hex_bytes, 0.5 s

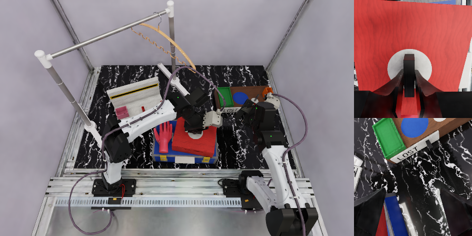R 322 752 444, 17 56 81, 89 27 -37, 86. L 88 782 389, 50 86 -7, -15 1 -99, 15. Camera 947, 0 86 50, 100 0 0

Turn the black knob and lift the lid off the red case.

8008008008008008000008D57DF663809800803FFF
